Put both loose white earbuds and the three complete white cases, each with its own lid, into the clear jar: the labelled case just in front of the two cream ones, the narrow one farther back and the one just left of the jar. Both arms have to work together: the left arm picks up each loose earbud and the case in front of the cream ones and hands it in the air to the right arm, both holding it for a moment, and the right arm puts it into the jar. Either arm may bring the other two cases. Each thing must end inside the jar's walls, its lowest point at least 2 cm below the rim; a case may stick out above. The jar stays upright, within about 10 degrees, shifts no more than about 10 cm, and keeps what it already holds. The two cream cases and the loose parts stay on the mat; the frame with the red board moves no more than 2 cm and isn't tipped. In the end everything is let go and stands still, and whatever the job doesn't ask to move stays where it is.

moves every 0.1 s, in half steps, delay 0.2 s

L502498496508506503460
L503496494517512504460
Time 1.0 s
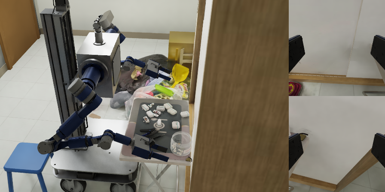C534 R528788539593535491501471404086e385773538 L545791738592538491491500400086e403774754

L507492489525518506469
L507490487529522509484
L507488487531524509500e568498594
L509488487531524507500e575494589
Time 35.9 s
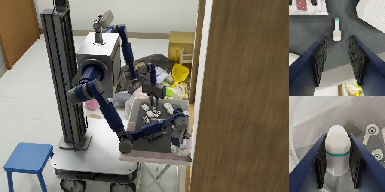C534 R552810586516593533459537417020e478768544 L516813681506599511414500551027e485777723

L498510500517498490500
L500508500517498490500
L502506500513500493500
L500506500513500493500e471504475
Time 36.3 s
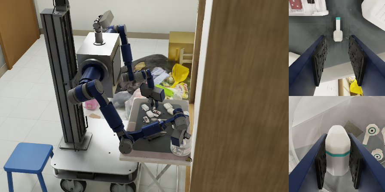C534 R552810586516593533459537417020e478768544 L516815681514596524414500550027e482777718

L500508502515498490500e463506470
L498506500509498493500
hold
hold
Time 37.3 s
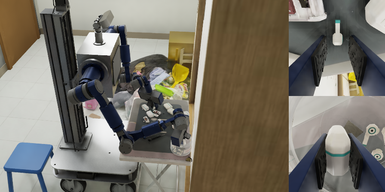C534 R552810586516593533459537417020e478768544 L516817681521591536413500550027e477777712

Le477504488
hold
hold
hold
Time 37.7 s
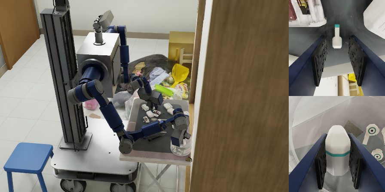C534 R552810586516593533459537417020e478768544 L515817680521591536413500550027e474778710

R500500500500500500525 L500500500500500500473
R500500500500500500525 L500500500500500500473
R500500500500500500515 L500500500500500500491
L500500500500500500490
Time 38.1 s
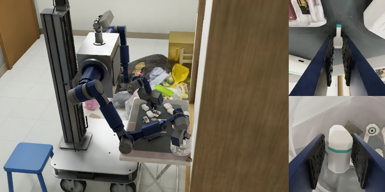C534 R552810586516593533459537417037e478768544 L515817680521591536413500550010e474778710

L500500500500500500490
hold
R497482494 L503482494496500502491
R495466488 L507466487492498503491
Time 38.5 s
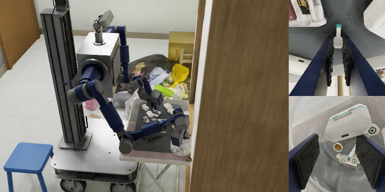C534 R552810586516593533459537417044e478768544 L515817680521591536413500550010e474778710

R495462486 L517462470481494506491
R492462485 L523462453471492509491e496480460
R494462484 L527460447469490509491e495478454
R495464486 L525462447467488509491
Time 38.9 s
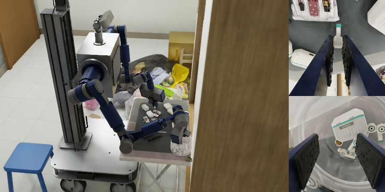C534 R552803584516593534460537416044e480766543 L518811676516595527412502547010e476775706

R495464488 L527464447467490509491
R493464491 L527464447469492511491
R493464513508496497500 L527462447467492511491
R496480517508496497500e502500504 L515476470480494504491e513486491
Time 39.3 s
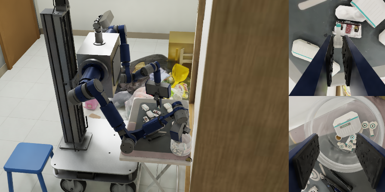C534 R550795581516593534459537416044e482764541 L524803664507600504408505539010e477770698

R494480523508494497500 L515476470482494504491
R493468545516488496500 L523468453473492509491
R492464557522486496500 L529462445467492511491
R495480533512494497500e499504512 L515478470481496506491e516486496
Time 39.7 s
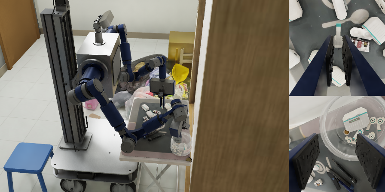C534 R549789586517590540464544418044e482764542 L528797656502599486406507533010e480766695

R493480533512494497500 L515476472482494506491
R491468553518488496500 L524466455473492509491
R495480535512492497500e501500514 L517476468482494504491e512488497
R493480533512492497500 L515478470481494506491
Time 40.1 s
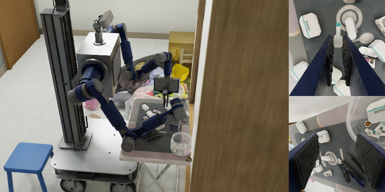C534 R548783595516584552472554421044e483764545 L533791647497595468404506527010e483762692

R491466551518488494500 L524468455471492509491
R490462561521486494500 L527462449469490511491
R492464559521486494500 L527460447467492511491
R492464559521486494500 L529458447467492509491
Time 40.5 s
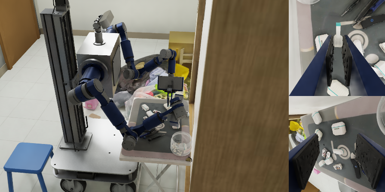C534 R546778603514578561479562425044e483764549 L536785640495588453402506521010e485759691

R490462559520486496500 L529460449469490509491
R491470547516490496500 L522468458475492509491
R494476537514492497500 L517474468481494506491
R498488520508496499500 L509486485490498503491
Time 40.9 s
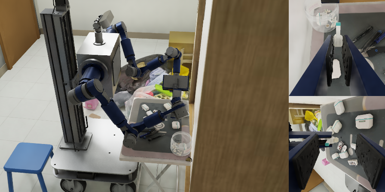C534 R544769617510566575490575435044e483765555 L543776627492572431401501512010e487754689

R500498504 L502496496
hold
hold
hold
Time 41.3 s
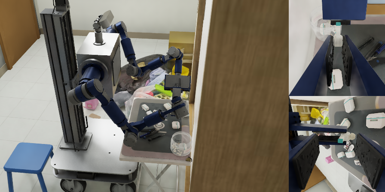C534 R544767621509562578493578438044e484765557 L545773624492567426401500511010e488753688

L500490496
L499480492
L499486494
hold
hold
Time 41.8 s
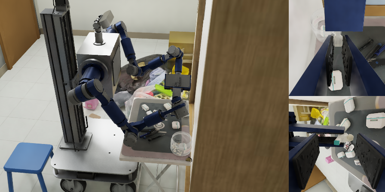C534 R544767621509562578493578438044e484765557 L545771623492567426401500511010e488752688

hold
R500500500500500500460
R500500500500500500460
R500500500500500500481
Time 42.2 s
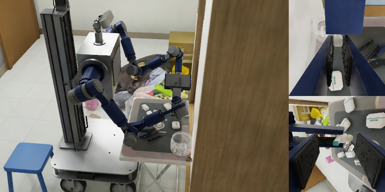C534 R544767621509562578493578438032e484765557 L545771623492567426401500511010e488752688

R500500500500500500494
R500500500500500500494
R500500500500500500494
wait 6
L500500502500500500540
L500500502500500500540
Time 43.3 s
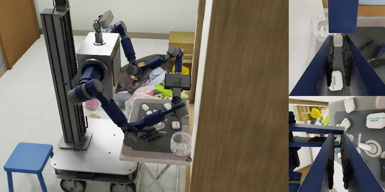C534 R544767621509562578493579438007e484765557 L545771623492567426401500511010e488752688

L500500500500500500530
L500500500500500500508
hold
hold
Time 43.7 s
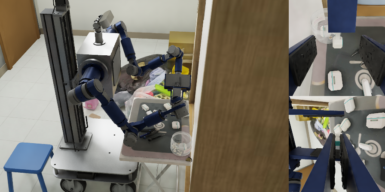C534 R544767621509562578493579438004e484765557 L545771623492567426401500511055e488752688

hold
L502500500500502496500e500502502
L506502497505510487500e509504509
L508508497514520476500e522502520
L512516499519528466500e531502529
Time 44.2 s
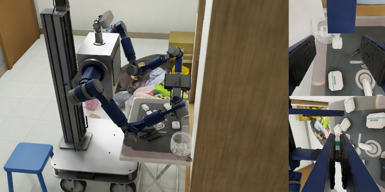C534 R544767621509562578493579438004e484765557 L545771623492568427401502513056e489752688

L517528504524536461500e540500536
L520540514530540459500e547496544
L525552526536544456500e549492549
L528568541542548458500e552488553
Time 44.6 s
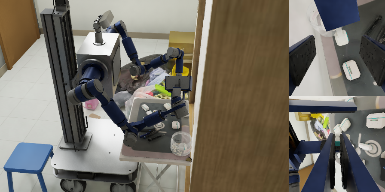C534 R544767621509562578493579438004e484765557 L547775623495578437408521534056e495752693

L534576559544546461500e552482553
L542580576547544467500e548480553
L546580592548540473500e543476550
L548572600546534477500e537476549
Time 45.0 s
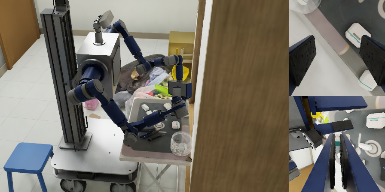C534 R544767621509562578493579438004e484765557 L554791633506595468440529575056e507749706

L546562600541528484500e532478541
L544548592535522488500e524480536
L534534573527516491500e517484526
L518518542514510495500e510492517
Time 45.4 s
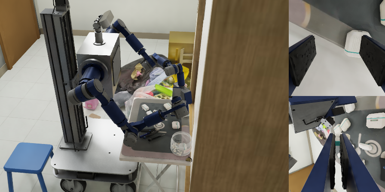C534 R544767621509562578493579438004e484765557 L562805651516599494463511592056e514745715

L508506515e503498508
L502500504
hold
hold
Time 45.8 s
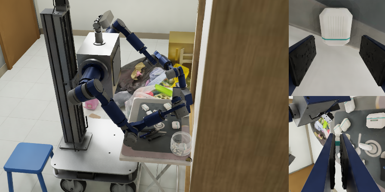C534 R544767621509562578493579438004e484765557 L567810662520598506470500596056e517743719

hold
R501516492488498499497e505494491
R506556463461500496497e513484473
R516592416431502493497e521472450
R526600365413506491497e528458435
R537580333410510487497e525454433
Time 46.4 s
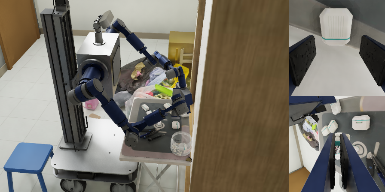C534 R545775615510576564494564424004e485762553 L567810662520598506471500596056e517743719

R536548340424512488497e518458442
R525518391453508491497e510472463
R510504459481504496497e505490485
R501500492
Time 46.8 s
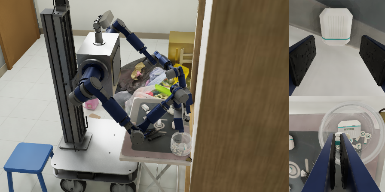C534 R551790584519598510491512401004e490754541 L567810662520598506471500596056e517743719

hold
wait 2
R506514499498500496497e494508499
R518544498493504487497e478526496
R526574499490504477497e461544494
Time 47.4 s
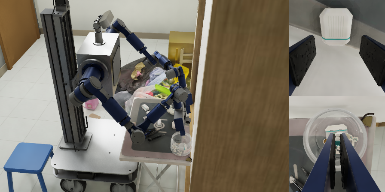C534 R552790581521598504490507401004e489754539 L567810662520598506471500596056e517743719

R524584502489502473497e451550491
R517570506489498475497e453544493
R509544509494496482497e469528495
R500516504499500494497e488510497
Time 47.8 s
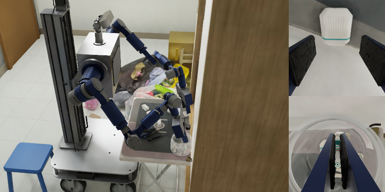C534 R557803580535594497488502401004e483761538 L567810662520598506471500596056e517743719

hold
hold
hold
hold
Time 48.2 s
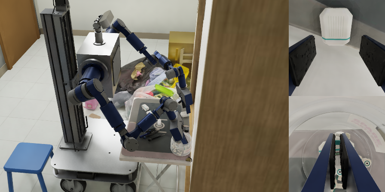C534 R558809582542591496489500401004e479765538 L567810662520598506471500596056e517743719

L500516498e495506492
L502548496e485520487
L502554496e484520485
L500526500e491510493
L500504500
hold
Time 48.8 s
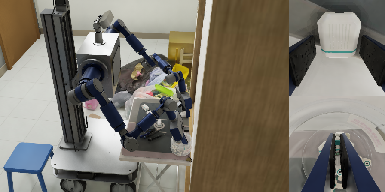C534 R558809582542591496489500401004e479764538 L567818662520598506471500596056e514746717

hold
hold
R500502500500500500540 L500500500502500500460
R500500500500500500540 L500500500502500500460
R500500500500500500522 L500500500500500500460
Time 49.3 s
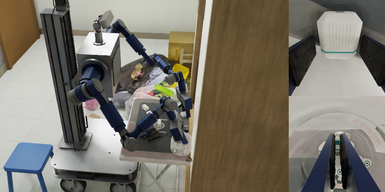C534 R558809582542591496489500401013e479764538 L567818661520598506471500596050e514746717

L500500500500500500460
L500500500500500500460
hold
R490478501 L498478498498500502490
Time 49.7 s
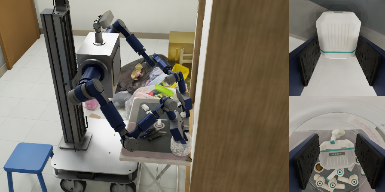C534 R558809582542591496489500401043e479764538 L567818661520598506471500596044e514746717

R480456502 L498454496498498502490
R480454502 L490454483493486507490
R482462502 L479462470485476512490e485506471
R486468501 L474466464481472514490e481512470
R488470501 L470472463482470516490
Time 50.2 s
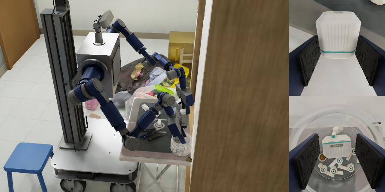C534 R554801582542591496489500401043e481763537 L566810659516599503464503593044e515744715

R487470507502498502500 L472472463483472514490
R485470512506498503500 L472470463481472514490
R487470525517496506500 L472470465482470516490
R486472540525494512500 L472472465484470516490
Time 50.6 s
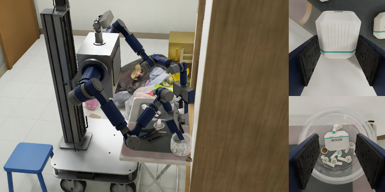C534 R551795583541591497490501401043e482761537 L560803651505600492443510582044e512745710

R485472546529494513500 L474470462481472514490
R485472546529494513500 L474470462481472514490
R485472546529494513500 L472472465482470516490
R485470546529494511500 L472472465482472516490
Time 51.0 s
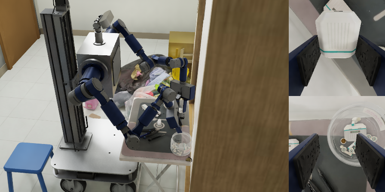C534 R548788591534593516493520402043e484760539 L554796643498598478425513565044e510746708

R483470546529494511500 L472472465483472514490
R483472546529492513500 L472472463483470514490
R485470546529492513500 L474472462481472514490
R485470546529494513500 L474472464482472516490
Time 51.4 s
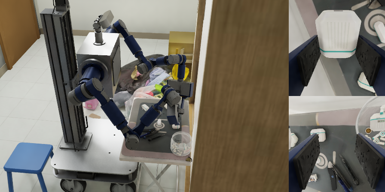C534 R545781601524589538494541409043e484761542 L548790635493593464411510544044e507750706

R485470546529494513500 L472472465482470516490
R483470546531494513500 L472470463481470514490
R486476538525494512500 L477476470485476512490
R489480529519496508500 L482482478489482509490
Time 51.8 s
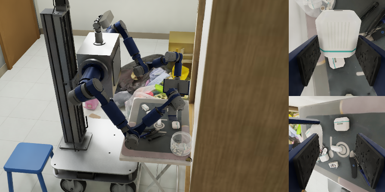C534 R541775611513580559493560420043e485762546 L543783627493586450402504521044e501754703

R496490517510498503500 L491492489494492505490
R500498504
hold
hold
